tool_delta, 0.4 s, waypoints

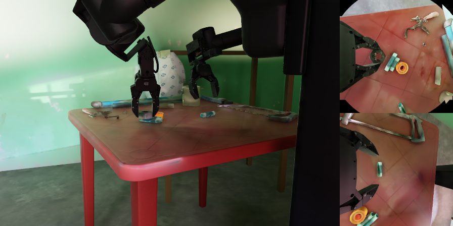R 155 186 1190, 18 94 -29, -83 -1 -56, 101. L -92 210 1028, -6 94 33, 99 0 16, 52. Camera 257, 0 20 98, 100 0 0

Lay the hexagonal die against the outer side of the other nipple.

R500497501500500500499 L505503500500500498459
